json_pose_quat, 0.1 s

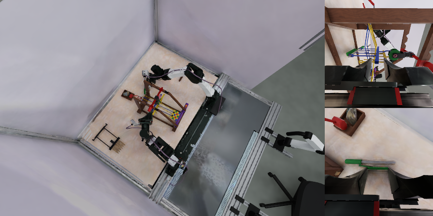R 568 -146 20, 65 51 -56, 60 -80 -2, 63. L 361 96 144, 55 -83 -2, 0 -2 100, 37. Camera 128 300 1298, 15 -24 -96, -84 -54 1
{"right": {"position": [0.568, -0.146, 0.020], "rotation": [0.159, -0.840, -0.276, -0.440], "gripper": 0.063}, "left": {"position": [0.361, 0.096, 0.144], "rotation": [0.670, 0.684, 0.201, 0.207], "gripper": 0.037}}

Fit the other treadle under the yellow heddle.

{"right": {"position": [0.580, -0.151, 0.051], "rotation": [0.158, -0.822, -0.272, -0.475], "gripper": 0.053}}
